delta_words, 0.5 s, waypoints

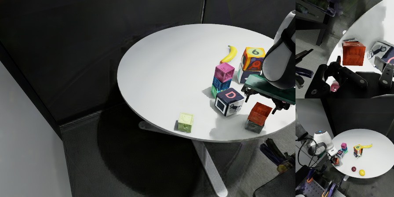R 360 551 461, 0 100 1, -75 0 66, 88. Camera 655, -6 71 70, 100 9 0

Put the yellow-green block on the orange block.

R left 79 up 42 near 7 tipnear 1 ccw 7 close 1
